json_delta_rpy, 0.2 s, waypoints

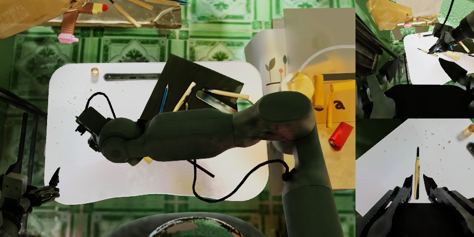R 405 232 17, 28 34 -90, 77 -64 0, 26. L 299 341 159, 78 -21 -59, -26 -97 0, 92. Camera 119 16 1220, 25 -1 -97, -4 -100 0

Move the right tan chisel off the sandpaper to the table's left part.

{"right": {"position": {"x": 2.1, "y": -0.4, "z": 2.5}, "rotation": {"roll": -0.1, "pitch": -0.1, "yaw": 0.0}, "grip": 0.29}}
